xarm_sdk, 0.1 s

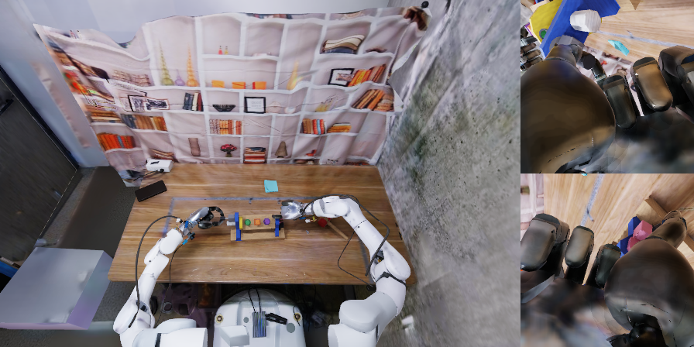R 587 -125 129, 20 9 -98, -17 -98 -13, 91, tips 31 -115 241, 30 -226 240, 36 -146 143, 59 -145 137, 72 -151 119. L 563 187 144, -2 -87 -48, 100 0 -5, 14, tips -40 161 221, -41 187 220, -21 159 126, 2 160 127, 18 171 111. Camera -65 37 1289, 62 -3 -78, -2 -100 2
right.set_servo_cartesian([587.5, -125.4, 128.9, -172.5, -10.2, -11.0])
right.set_gripper_position(826)
right.move_thumb(31.1, -115.1, 241.4)
right.move_index(30.2, -226.0, 240.0)
right.move_middle(36.1, -145.7, 142.9)
right.move_ring(59.4, -145.4, 137.5)
right.move_little(71.8, -151.1, 118.6)
left.set_servo_cartesian([563.5, 187.1, 143.9, -174.0, 60.8, 95.4])
left.set_gripper_position(131)
left.move_thumb(-40.2, 160.8, 221.0)
left.move_index(-40.8, 187.4, 220.2)
left.move_middle(-20.7, 159.5, 126.5)
left.move_ring(1.8, 160.0, 126.6)
left.move_little(18.1, 171.4, 111.1)

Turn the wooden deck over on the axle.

right.set_servo_cartesian([592.7, -125.1, 126.2, -173.1, -8.7, -11.0])
right.set_gripper_position(849)
right.move_thumb(31.1, -115.3, 241.4)
right.move_index(30.4, -225.6, 240.1)
right.move_middle(35.9, -145.9, 142.7)
left.set_servo_cartesian([563.4, 187.0, 143.9, -174.2, 60.9, 95.2])
left.set_gripper_position(107)
left.move_thumb(-40.3, 160.7, 221.1)
left.move_index(-40.7, 187.3, 220.2)
